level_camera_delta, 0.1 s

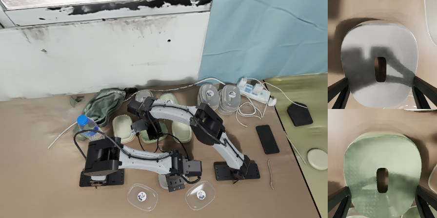R -62 932 365, 3 100 -1, -31 2 95, 89. L 30 927 144, 0 100 1, 22 1 -97, 88. Camera 973, -1 89 46, 100 1 0

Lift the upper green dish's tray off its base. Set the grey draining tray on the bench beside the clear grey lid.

R498501493499498500495 L493504493499502502495
